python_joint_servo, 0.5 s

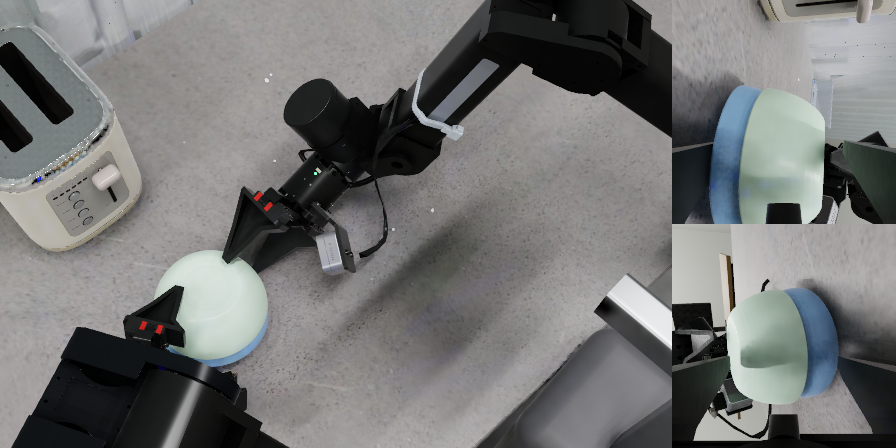R joints 32 146 79 33 -49 -122, 386 141 57, 5 93 -37, 1 -37 -93, 92. L joints 24 133 50 25 74 152, 383 246 65, 51 -81 -27, 11 -25 96, 91. Camera 41 347 943, 31 -31 -90, -71 -70 0
right.servo_j([0.558, 2.554, 1.377, 0.569, -0.852, -2.124])
right.gripper.move(0.092)
left.servo_j([0.421, 2.324, 0.875, 0.435, 1.283, 2.647])
left.gripper.move(0.091)

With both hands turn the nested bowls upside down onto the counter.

right.servo_j([0.510, 2.438, 1.324, 0.289, -0.737, -2.335])
left.servo_j([0.423, 2.313, 0.983, 0.158, 1.207, 2.603])
left.gripper.move(0.092)
